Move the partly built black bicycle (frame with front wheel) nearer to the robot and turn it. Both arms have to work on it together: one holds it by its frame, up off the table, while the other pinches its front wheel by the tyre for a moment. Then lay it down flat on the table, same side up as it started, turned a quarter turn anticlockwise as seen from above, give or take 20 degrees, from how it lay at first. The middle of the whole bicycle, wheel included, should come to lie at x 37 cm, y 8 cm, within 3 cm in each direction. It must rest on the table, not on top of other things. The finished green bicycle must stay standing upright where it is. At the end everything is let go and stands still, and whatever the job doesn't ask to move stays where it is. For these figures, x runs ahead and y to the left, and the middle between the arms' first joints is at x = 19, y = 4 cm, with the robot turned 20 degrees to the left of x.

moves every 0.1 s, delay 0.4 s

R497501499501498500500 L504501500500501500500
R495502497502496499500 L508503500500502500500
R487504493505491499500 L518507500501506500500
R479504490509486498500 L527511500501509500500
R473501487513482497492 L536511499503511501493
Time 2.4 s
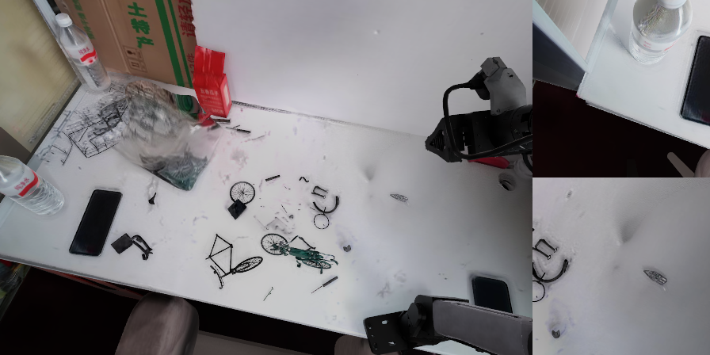C561 R585600322490589545599503517094 L367598288494588547599499514094

R470498487515480497492 L539509500505511501493
R476497493513483498500 L531505500505508501500
R476498495513483498500 L529506501505507501495
R476500495513482498500 L531508503505508501495
R476501494512483498500 L531509502504508501500
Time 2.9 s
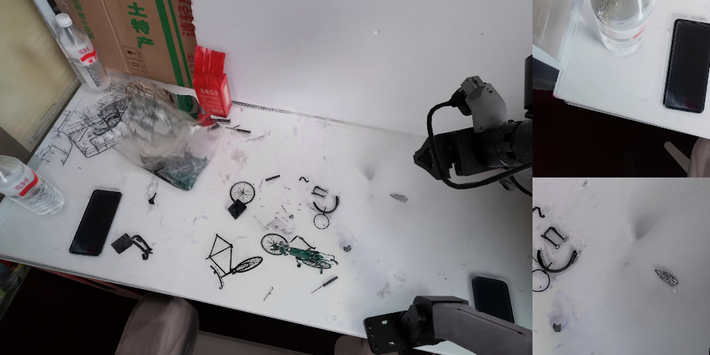C561 R579604318486588546596500528089 L377604288501589545600498501090

R475498493513482498492 L532508502505508501500
R473498493514481499492 L532508503506508501500
R476499494513483499500 L530508502505507500500
R476499493513483499500 L531508503505508500492
R474498493514482499500 L533508504506508500492
